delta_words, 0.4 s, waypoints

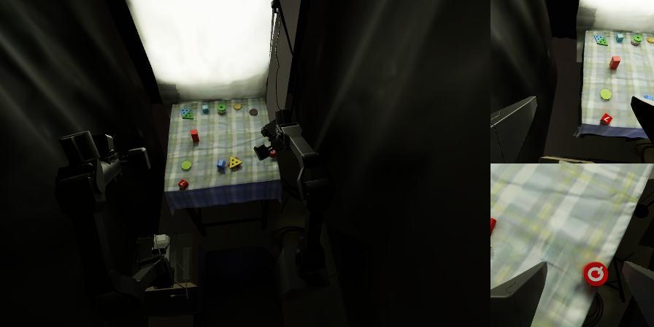R 86 859 628, -27 86 42, 85 0 53, 69. L -376 582 395, -14 64 76, 98 1 18, 86. Camera 933, -2 84 54, 100 3 0

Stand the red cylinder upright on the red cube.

R right 17 down 10 away 6 cw 1 open 1 L right 0 tipaway 0
